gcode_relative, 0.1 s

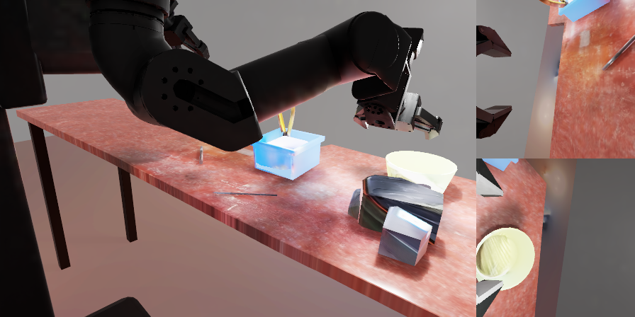R 465 -333 129, 79 20 -58, 24 -97 -1, 107. L 337 186 233, 67 5 -74, -19 98 -11, 71. Camera -224 -650 337, 60 71 -37, 76 -65 0

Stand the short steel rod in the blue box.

T2 G91 G1 X0.0 Y0.0 Z0.0 A0.0 B0.0 C0.0 S71.7
